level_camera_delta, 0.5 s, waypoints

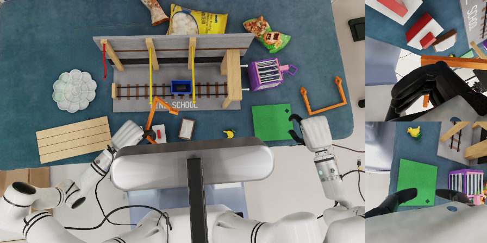R 368 978 135, -42 85 31, -17 -41 90, 31, tips 1 99 120, -13 127 147, -18 70 92, -34 75 80, -51 77 69. L -102 1010 84, 75 65 -12, 47 -39 79, 10, tips -3 101 111, 16 114 143, 20 69 88, 37 74 78, 53 78 69. Camera 1127, 0 99 15, 100 0 0

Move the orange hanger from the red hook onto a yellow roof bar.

R500500500500500500504i500500500 L580465453460496448490t500500500
